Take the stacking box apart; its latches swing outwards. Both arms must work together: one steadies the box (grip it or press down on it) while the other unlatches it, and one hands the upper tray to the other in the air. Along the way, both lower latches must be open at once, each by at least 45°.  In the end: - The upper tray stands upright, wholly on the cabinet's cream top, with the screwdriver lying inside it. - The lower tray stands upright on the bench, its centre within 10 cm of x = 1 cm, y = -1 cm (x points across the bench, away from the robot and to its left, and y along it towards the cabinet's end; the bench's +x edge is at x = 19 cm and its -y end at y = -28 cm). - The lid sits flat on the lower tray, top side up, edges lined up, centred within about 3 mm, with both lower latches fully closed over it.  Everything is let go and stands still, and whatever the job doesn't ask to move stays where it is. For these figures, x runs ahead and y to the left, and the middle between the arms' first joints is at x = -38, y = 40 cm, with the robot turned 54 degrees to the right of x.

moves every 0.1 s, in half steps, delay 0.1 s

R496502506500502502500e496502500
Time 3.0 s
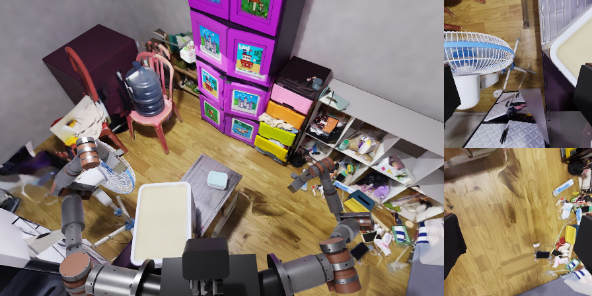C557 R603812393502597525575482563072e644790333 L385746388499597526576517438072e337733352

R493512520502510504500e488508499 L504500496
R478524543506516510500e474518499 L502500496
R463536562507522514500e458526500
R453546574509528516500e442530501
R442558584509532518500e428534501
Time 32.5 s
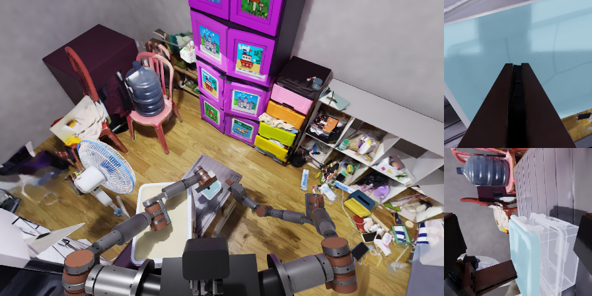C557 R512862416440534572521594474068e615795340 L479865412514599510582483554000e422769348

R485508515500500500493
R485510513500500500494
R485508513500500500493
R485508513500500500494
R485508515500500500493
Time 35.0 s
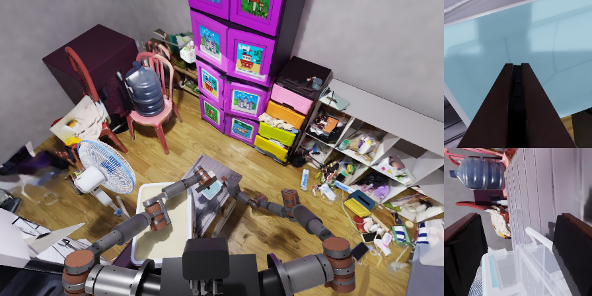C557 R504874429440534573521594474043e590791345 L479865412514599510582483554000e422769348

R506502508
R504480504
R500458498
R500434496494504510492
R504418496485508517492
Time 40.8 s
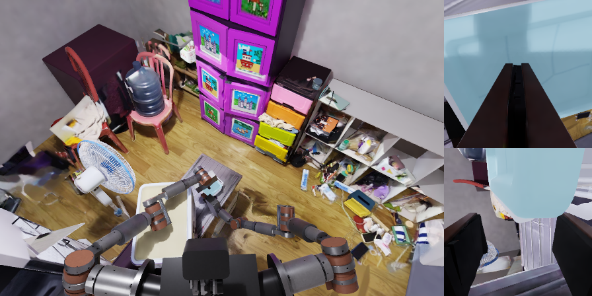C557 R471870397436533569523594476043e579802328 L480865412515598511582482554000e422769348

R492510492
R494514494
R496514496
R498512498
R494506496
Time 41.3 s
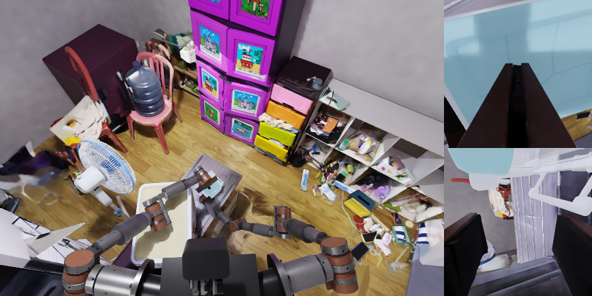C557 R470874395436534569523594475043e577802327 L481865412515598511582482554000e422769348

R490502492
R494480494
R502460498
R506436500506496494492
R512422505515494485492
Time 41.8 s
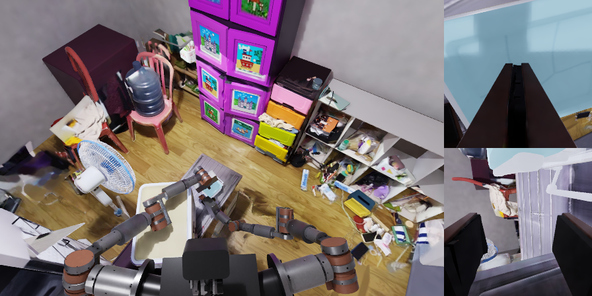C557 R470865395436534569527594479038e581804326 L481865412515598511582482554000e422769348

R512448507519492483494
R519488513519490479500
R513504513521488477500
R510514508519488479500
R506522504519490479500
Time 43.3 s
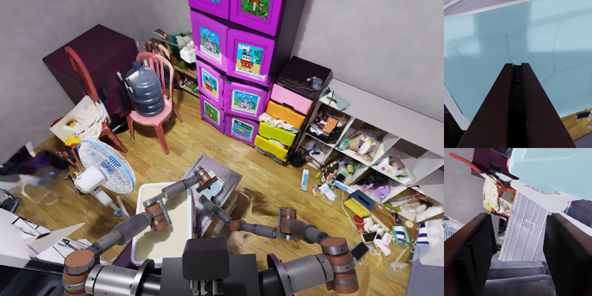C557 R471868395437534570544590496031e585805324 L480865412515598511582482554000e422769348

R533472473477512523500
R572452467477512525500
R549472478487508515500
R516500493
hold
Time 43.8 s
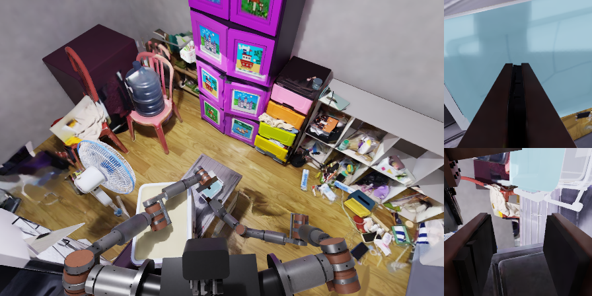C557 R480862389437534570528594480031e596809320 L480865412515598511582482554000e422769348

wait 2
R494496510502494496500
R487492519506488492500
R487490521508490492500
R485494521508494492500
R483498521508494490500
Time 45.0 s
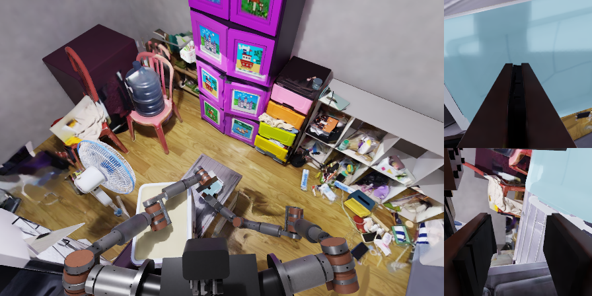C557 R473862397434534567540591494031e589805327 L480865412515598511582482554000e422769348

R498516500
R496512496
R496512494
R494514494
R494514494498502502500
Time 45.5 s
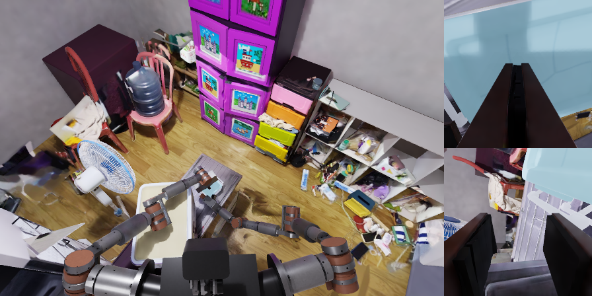C557 R471865396433533566540591494031e586804328 L480865412515598511582482554000e422769348

R496512496494504506500
R496510496494502506500
R496506498496502506500
R498504498
R496502496
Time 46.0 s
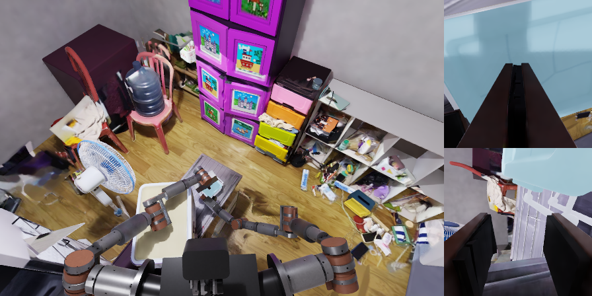C557 R471868395434534567536593489031e584804327 L480865412515598511582482554000e422769348

R499496488498500502500
R499492480496502502500
R501498486
R519488487494502506500
R533474481492504510500
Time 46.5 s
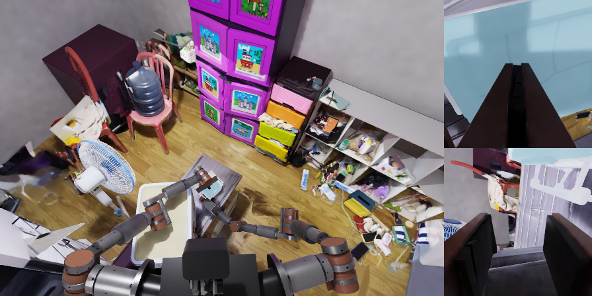C557 R471865392433534567534593487031e585805325 L480865412515598511582482554000e422769348

R529486487494504506500
R514496495
R508496496
R508496498
R506498498
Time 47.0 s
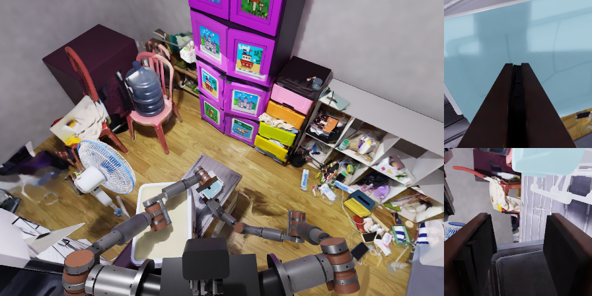C557 R475862389433534566531594483031e593808323 L480865412515598511582482554000e422769348

R506498498498502502500
R506498498
R504498498
R506498500
R506498500
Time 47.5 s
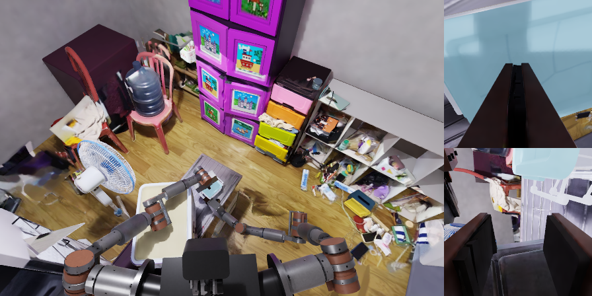C557 R477862389434534567530594482031e595808322 L480865412515598511582482554000e422769348

R504500498
R504500498
R504498500
R504498500498500502500
R504498498
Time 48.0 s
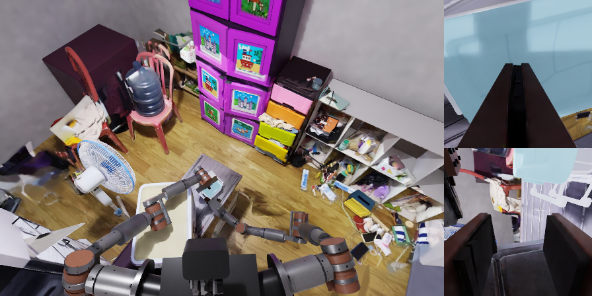C557 R478861389434534567530594482031e596808322 L480865412515598511582482554000e422769348

R506498498
R506498500
hold
hold
hold
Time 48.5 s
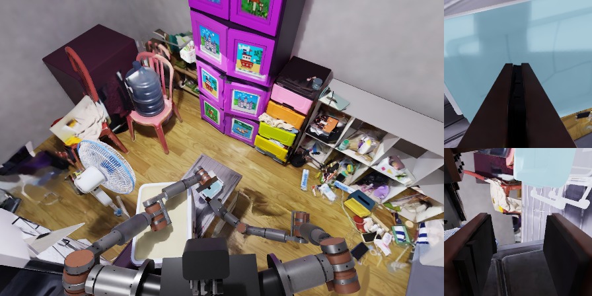C557 R479861389433534567529594481031e598808322 L480865412515598511582482554000e422769348

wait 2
R502500502e500500498
R506500508502502502500e500500500
R513500517504506504500e502500500
R517498523504506506500e504500502
R521496527506506506500e506498502
R525498529508506506500e506498502
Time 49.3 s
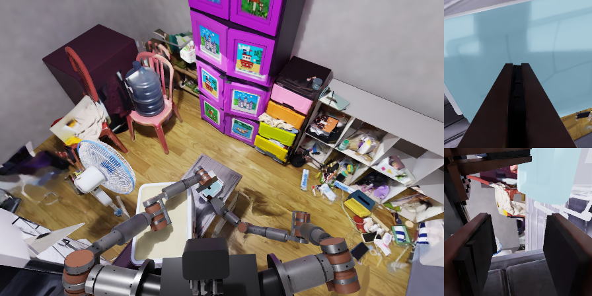C557 R482860393435530570525595483031e598808322 L480865412515598511582482554000e422769348

R525500527506504508500e506498502
R525502525506502508500e506498504
R525506523506500508500e506498504
R525508521506500508500e504498502
R523510517504498508500e504498502
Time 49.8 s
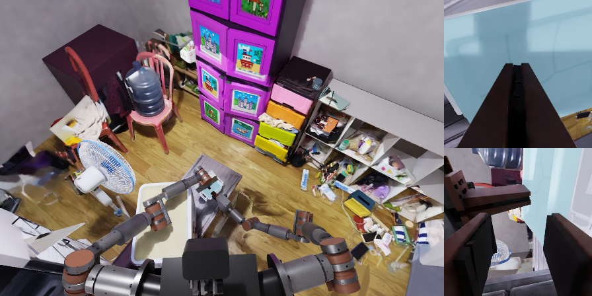C557 R488861399434520572516598487031e600808323 L480865412515598511582482554000e422769348

R520512511502496506500e504498504
R520514509502498504500e504498504
R516514505502498504500e502498502
R510510502500496502500e502500500
R506506502e504500500
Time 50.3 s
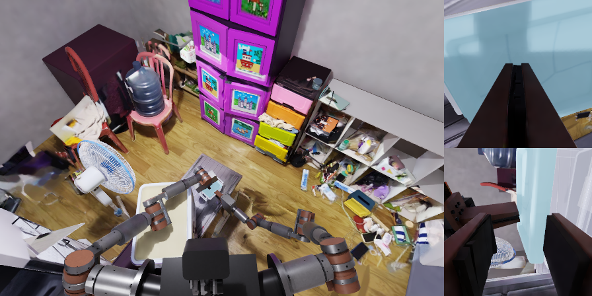C557 R493864401431515571511599489031e600807324 L480865412515598511582482554000e422769348

R504504502e500500500
hold
hold
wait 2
R492500506e490498506
R477498521e469492515
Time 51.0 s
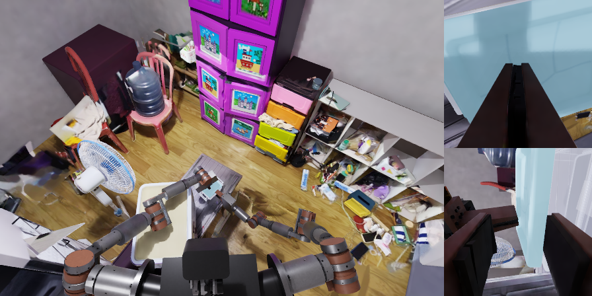C557 R494865403431516571511599489031e600807324 L480865412515598511582482554000e422769348

R475498525e467490519
R485496511e484494509
R496496502
hold
hold
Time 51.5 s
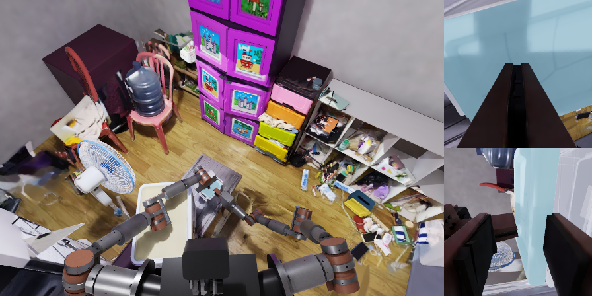C557 R491865406431516571511599489031e596806326 L480865412514598511582482554000e422769348

hold
L498488496496494502500e498498502
L491456488492478508500e492494508
L485432483491468512500e481496511
L484442489494476510500e486494509
L492476498498490504500e498494504
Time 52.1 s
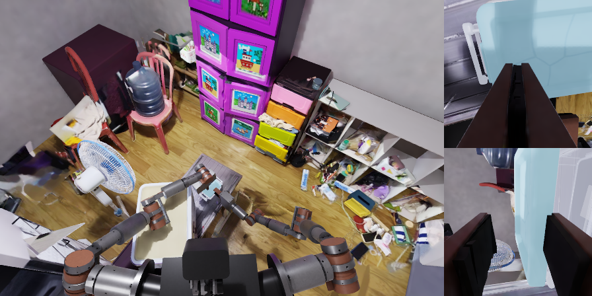C557 R491864406431516571511599489031e596806326 L478857407507600505573491568000e420769349

L500494502
hold
hold
hold
R498496502e502498504
R498486504e508498504
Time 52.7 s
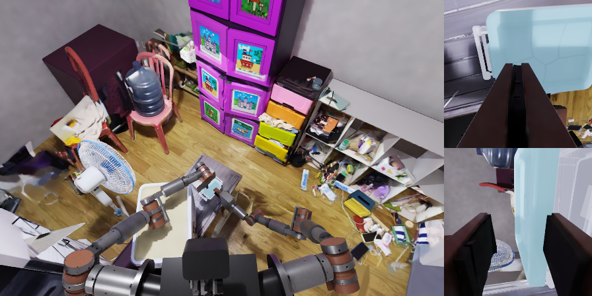C557 R491864406431516571511599489031e596806326 L477855408506600505571492570000e419768350

R498482504e512500503
R496490500e504500500
hold
hold
hold
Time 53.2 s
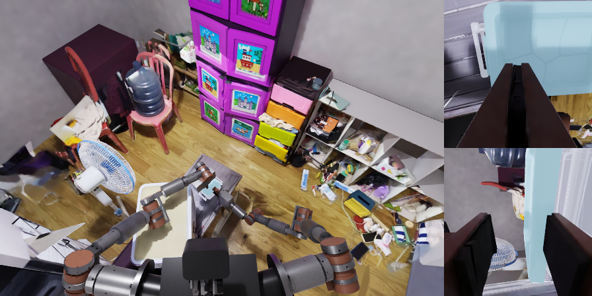C557 R489861406431515571511599489031e597806327 L477855408506600505571492570000e419768350

hold
R496502504
R492504508
R494500506
R498502504500498500482
R498506502500498500482
R498506502500500500481
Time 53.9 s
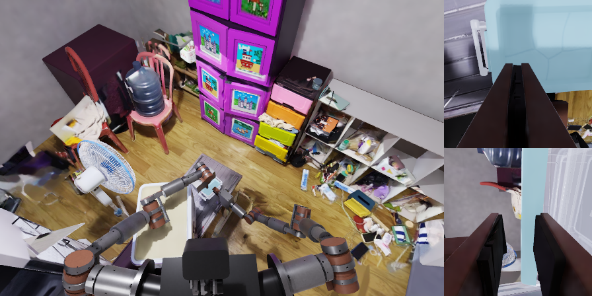C557 R489862407431516570511599489016e595805328 L477855408506600505571492570000e419768350

R500504500500500500486
R500500500500500500494
R500498500500500500494
R500496500500500500494
R500494500
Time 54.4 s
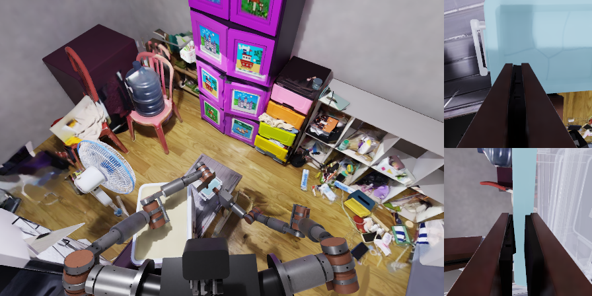C557 R488863407430515570511599489006e595805328 L477855408506600505571492570000e419768350

R500480500
R500468500
R502482500
R502496500
hold
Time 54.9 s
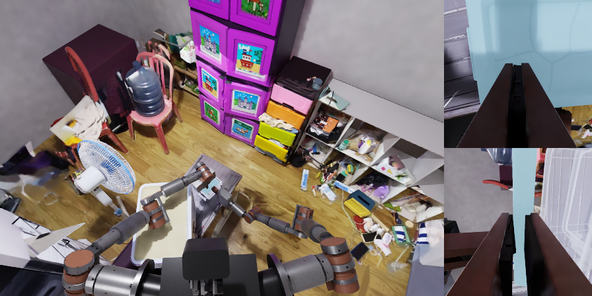C557 R488857407430515570511599490006e600806326 L477855408506600505571492570000e419768350

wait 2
R510502490e512504491
R536506464e543516468
R565510435498500502494e579524443
R578506421e593522430
R577502427e587514432
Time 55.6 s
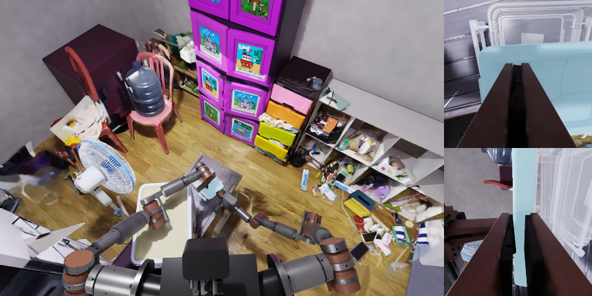C557 R499858396430514570510599489006e610809319 L477855408506600505571492570000e419768350

R552500450e558506455
R521502481e523502483
R504504496
hold
hold
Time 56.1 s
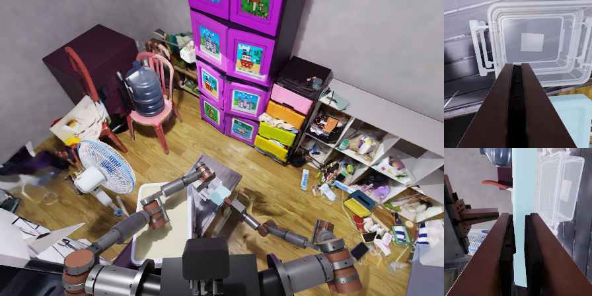C557 R506859389430516570511599488006e620810312 L477855408506600505571492570000e419768350

hold
L496510498500500500524
L490522496500498500524
L488526493500498500511
L486526495500496502500
L488526495
L490526496498498500500
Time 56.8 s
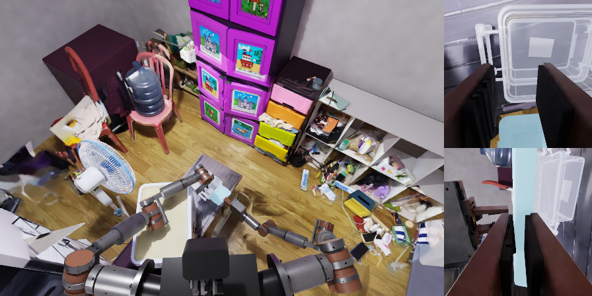C557 R506859389430516570511599488006e620810312 L474860407505600506570493572024e418771349

L488526493
L492518496500498500500
L496520500
L498526500
L498528498
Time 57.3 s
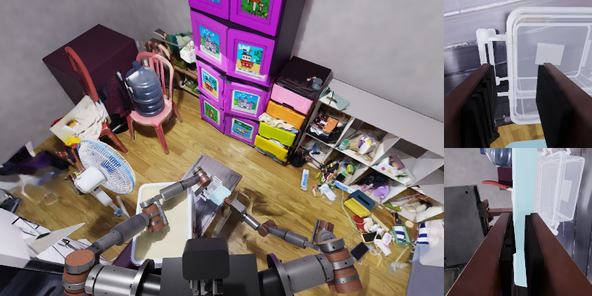C557 R506859389430516570511599488006e620810312 L472867407504600505568493573024e419772348

L502516498
L502510498
L500510500
L500506500500500500486
L500500500500500500486
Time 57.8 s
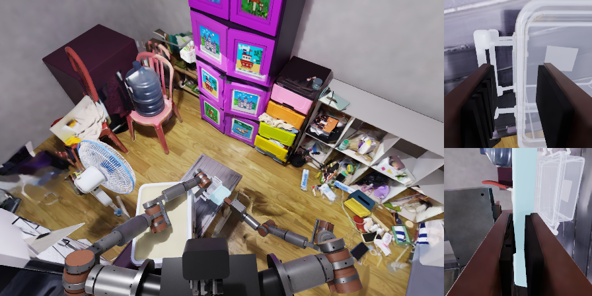C557 R506859389430516570511599488006e620810312 L472871406504600505568494573013e422771347

hold
hold
hold
hold
L500500500500500500490
L500500498500500500490
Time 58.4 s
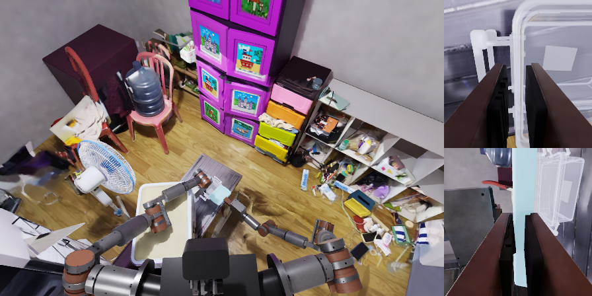C557 R506859389430516570511599488006e620810312 L472871406504600505568494573009e422771347

L500500500500500500493
L502500500500500500493e510494498
L500500500500500500493
hold
hold
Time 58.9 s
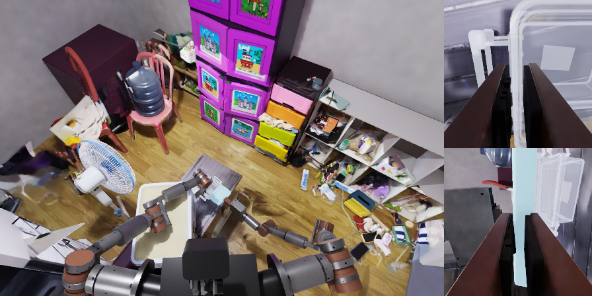C557 R506859389430516570511599488006e620810312 L472871406505600505568493573007e421771347

L500488500
L500476500
L498454508
L495432518
L491418532
L488410544
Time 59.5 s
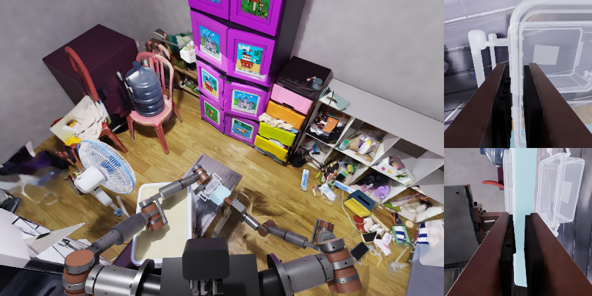C557 R506859389430516570511599488006e620810312 L471859408504600505569494573007e417771349

L493448528
L500484510
hold
hold
hold
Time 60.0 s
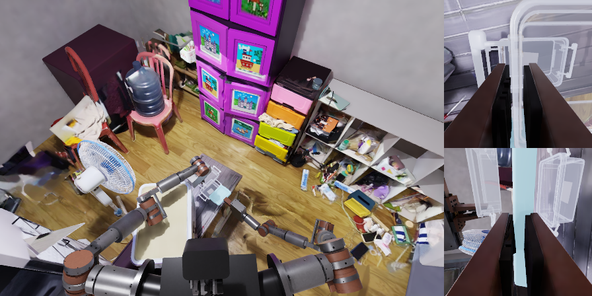C557 R506859389430516570511599488006e617810313 L471849414505600506568492573007e415765352

hold
R494504508502500498494e490502502
R477512531e463502516
R455522556e432500535
R443528568500498498494e412494544
R441530563498496496494e410490544
R446522550496496496494e420486536
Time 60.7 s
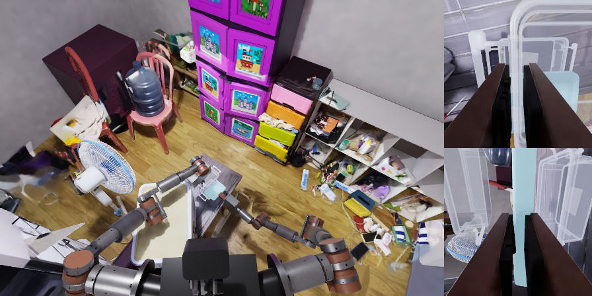C557 R497864401430517569512599489006e606810318 L471849414505600506568492573007e415765352

R463514530e447488524
R485502511e480494509
R496498504
hold
hold
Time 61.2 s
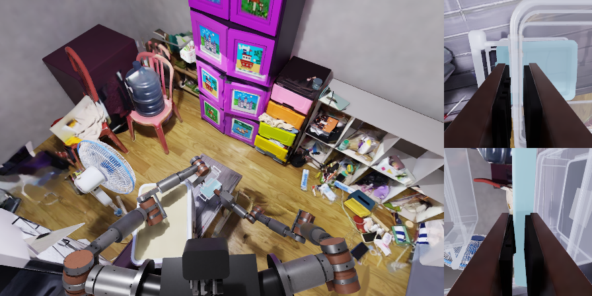C557 R491867407429519568514598487006e595808323 L471849414505600506568492573007e415765352

hold
hold
R500508500e494500500
R498522500500502500494e476498501
R496524498e472498501
R498512498e486498501
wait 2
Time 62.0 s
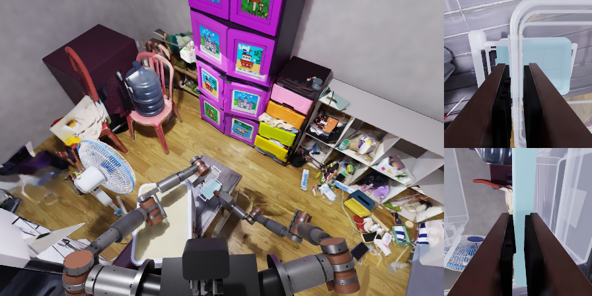C557 R490871406430519569514598487006e591807323 L471849414505600506568492573007e415765352

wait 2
R500504500
R500508502
R500506502496500498514
R498502500494500494500
R500504500
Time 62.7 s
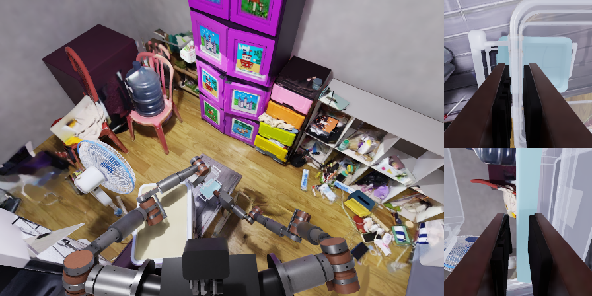C557 R489871406430522568516598485020e591807324 L471849414505600506568492573007e415765352

R500502500500500500494
R500502500500500500495
R502500498
R508500494
R510498490
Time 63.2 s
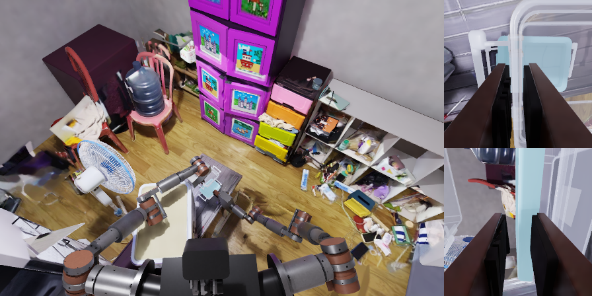C557 R489872406430522568516598485014e592807323 L471849414505600506568492573007e415765352

R513498489500500500519
R512498491500502500519
R512498491500502500505
R510498490
R513478489500500500538
